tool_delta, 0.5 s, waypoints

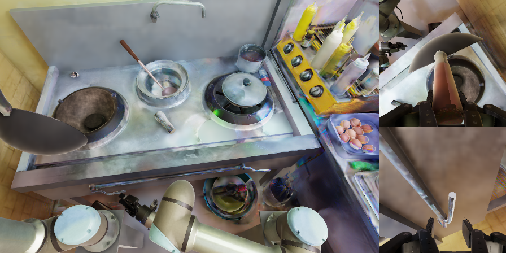R -331 1061 241, -86 1 52, -21 91 -35, 44. L -587 375 449, 10 99 6, -86 5 51, 36. Camera 944, 1 85 53, 100 -1 0

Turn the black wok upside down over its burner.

R500500500500500500500 L282583567515479491464
